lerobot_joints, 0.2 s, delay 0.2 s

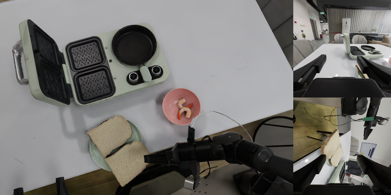R joints 29 82 -21 -67 -48 -59, 170 -16 118, 16 89 -42, 6 41 91, 84. L joints -5 -2 3 3 6 -2, 183 287 187, 100 -4 -5, -4 -100 -2, 84. Camera 175 12 763, 26 -8 -96, -29 -96 1
{"right_j1.pos": 29.1, "right_j2.pos": 82.4, "right_j3.pos": -20.8, "right_j4.pos": -66.7, "right_j5.pos": -48.1, "right_j6.pos": -59.4, "right_grip.pos": 100, "left_j1.pos": -5.3, "left_j2.pos": -1.7, "left_j3.pos": 3.1, "left_j4.pos": 2.6, "left_j5.pos": 5.6, "left_j6.pos": -2.1, "left_grip.pos": 100}

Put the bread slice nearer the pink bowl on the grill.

{"right_j1.pos": 30.8, "right_j2.pos": 91.1, "right_j3.pos": -18.9, "right_j4.pos": -57.6, "right_j5.pos": -51.7, "right_j6.pos": -71.4, "right_grip.pos": 100, "left_j1.pos": -5.3, "left_j2.pos": -1.7, "left_j3.pos": 3.1, "left_j4.pos": 2.6, "left_j5.pos": 5.6, "left_j6.pos": -2.1, "left_grip.pos": 100}
